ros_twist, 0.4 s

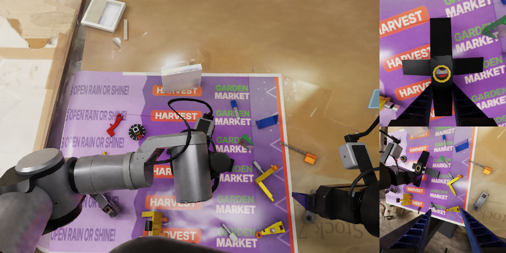R 292 -222 217, 25 43 -87, 31 -89 -35, 61. L 344 18 47, 29 -2 -96, -8 -100 0, 36. Camera 153 -4 862, 34 7 -94, 21 -98 0

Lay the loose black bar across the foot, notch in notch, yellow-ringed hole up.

right_twist: {linear: {x: 0.000, y: 0.000, z: 0.000}, angular: {x: 0.00, y: 0.00, z: 0.00}}
right_gripper: {position: 0.060}
left_twist: {linear: {x: 0.003, y: 0.003, z: -0.007}, angular: {x: 0.00, y: 0.00, z: 0.00}}
left_gripper: {position: 0.000}
